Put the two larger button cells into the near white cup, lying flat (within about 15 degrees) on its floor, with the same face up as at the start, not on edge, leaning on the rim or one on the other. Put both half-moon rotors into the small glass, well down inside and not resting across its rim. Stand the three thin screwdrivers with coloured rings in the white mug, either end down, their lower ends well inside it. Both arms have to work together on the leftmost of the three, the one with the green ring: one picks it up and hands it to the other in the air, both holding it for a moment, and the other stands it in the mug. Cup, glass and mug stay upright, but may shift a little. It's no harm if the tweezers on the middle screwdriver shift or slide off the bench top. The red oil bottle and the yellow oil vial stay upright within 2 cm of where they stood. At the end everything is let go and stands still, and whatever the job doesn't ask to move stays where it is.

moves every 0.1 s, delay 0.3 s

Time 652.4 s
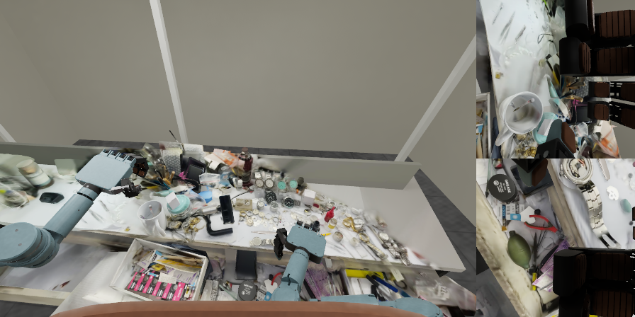C539 R548672336478596485419474448128e585617274 L419613365497597526490474596035e347574277 E500539

R500502499
R500502499
hold
hold
hold
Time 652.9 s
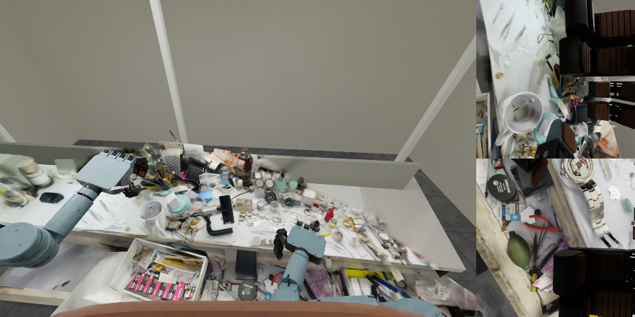C539 R547673336478596485419474447129e585617273 L419613365497597526490474596035e347574277 E500539

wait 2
R500498501
R501495501
R499495500
R497496499
R498498499
R500501499
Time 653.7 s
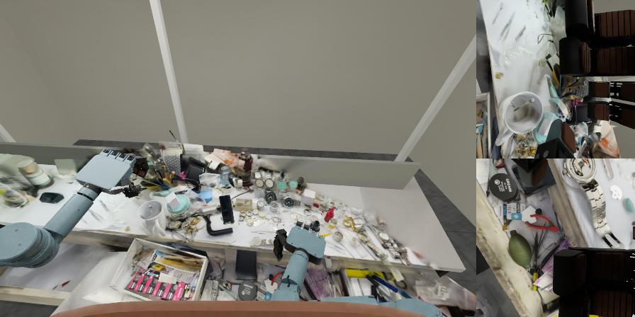C539 R547672336479596484419474447128e585617273 L419613365497597526490474596035e347574277 E500539

R501502500
R501502500
R500502500
R500502500
hold
hold
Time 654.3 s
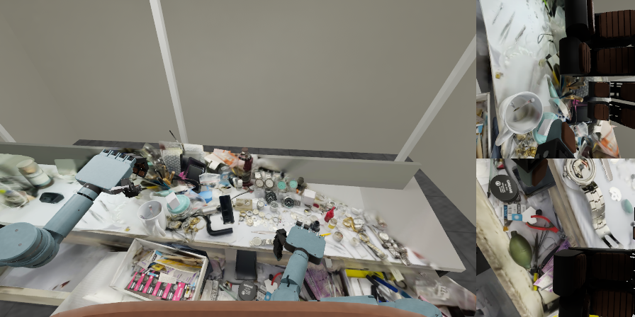C539 R547673336478596485419474447128e585617273 L419613365497597526490474596035e347574277 E500539

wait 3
R500501499
R500502499
R500502500
hold
hold
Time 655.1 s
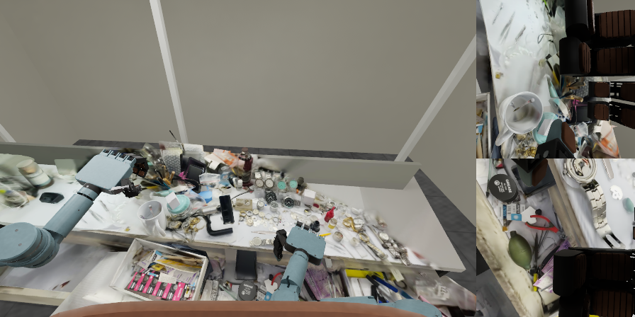C539 R547673336478596485419474448129e585617273 L419613365497597526490474596035e347574277 E500539

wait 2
R500498500
R501496501
R501493501
R500491500
R499488500
R500485500
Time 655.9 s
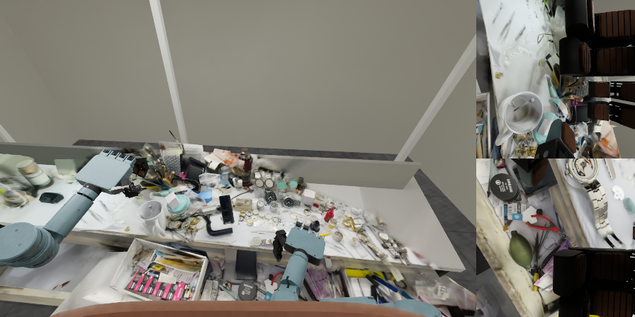C539 R547672335479596484419473447129e585617274 L419613365497597526490474596035e347574277 E500539

R500490501
R499497501
hold
hold
R502500503501498500500e505500501
